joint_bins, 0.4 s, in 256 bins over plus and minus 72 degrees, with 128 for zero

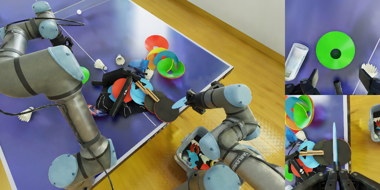R joints -53 -52 -145 -42 91 85, 344 -206 203, 40 30 -87, -64 -58 -50, 3. L joints -61 -115 -79 -78 90 -35, 636 507 184, -1 -1 -100, 90 -43 -1, 88. Camera -102 -10 922, 55 4 -83, 7 -100 0

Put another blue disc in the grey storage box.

85 113 123 137 145 93 1 128 128 128 128 128 128 255
